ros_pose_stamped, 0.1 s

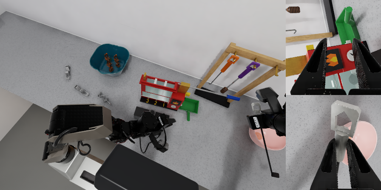R 450 -341 226, 50 -11 -86, 50 -78 39, 16. L 311 -53 132, 61 -69 -39, -35 21 -91, 31. Camera 128 4 727, 38 18 -91, 42 -91 0
right_pose: {position: {x: 0.4495, y: -0.3405, z: 0.2261}, orientation: {x: 0.915, y: 0.306, z: 0.226, w: 0.135}}
right_gripper: {position: 0.0158}
left_pose: {position: {x: 0.3112, y: -0.0526, z: 0.1317}, orientation: {x: -0.343, y: 0.760, z: -0.527, w: 0.164}}
left_gripper: {position: 0.0312}

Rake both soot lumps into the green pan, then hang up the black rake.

right_pose: {position: {x: 0.4536, y: -0.3456, z: 0.2290}, orientation: {x: 0.935, y: 0.238, z: 0.244, w: 0.095}}
right_gripper: {position: 0.0000}
left_pose: {position: {x: 0.3114, y: -0.0524, z: 0.1316}, orientation: {x: -0.343, y: 0.760, z: -0.527, w: 0.164}}
left_gripper: {position: 0.0304}
